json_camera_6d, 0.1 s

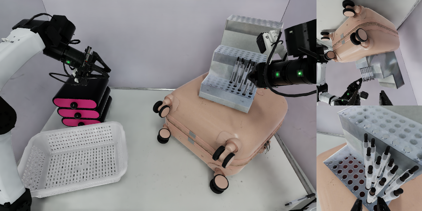R 294 -90 572, -17 -9 98, 98 -11 16, 17. L -181 -114 652, 81 35 47, 1 -81 59, 22. Camera 685, 2 -76 -65
{"right": {"position": [0.294, -0.090, 0.572], "rotation": [-0.094, -0.990, -0.105, 0.981, -0.110, 0.157], "gripper": 0.017}, "left": {"position": [-0.181, -0.114, 0.652], "rotation": [-0.586, 0.473, 0.658, 0.012, -0.807, 0.590], "gripper": 0.022}}

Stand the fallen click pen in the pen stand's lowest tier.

{"right": {"position": [0.301, -0.083, 0.546], "rotation": [-0.099, -0.990, -0.102, 0.981, -0.114, 0.154], "gripper": 0.016}, "left": {"position": [-0.181, -0.114, 0.652], "rotation": [-0.586, 0.473, 0.658, 0.011, -0.807, 0.590], "gripper": 0.023}}
